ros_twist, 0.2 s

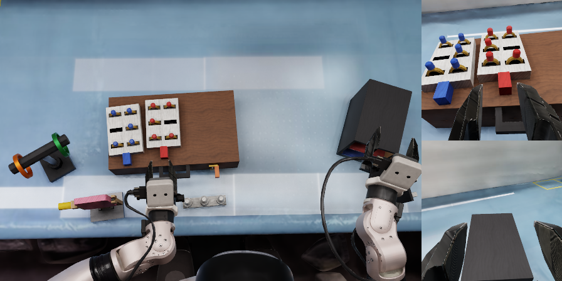R 302 -314 215, 93 -37 -9, -37 -93 1, 60. L 270 137 112, 94 8 -34, 6 -100 -5, 32. Camera 98 33 940, 27 0 -96, 0 -100 0

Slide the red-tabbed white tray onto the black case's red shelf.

right_twist: {linear: {x: 0.000, y: 0.000, z: 0.000}, angular: {x: 0.00, y: 0.00, z: 0.00}}
right_gripper: {position: 0.060}
left_twist: {linear: {x: 0.005, y: -0.007, z: -0.032}, angular: {x: -0.04, y: 0.00, z: 0.01}}
left_gripper: {position: 0.033}
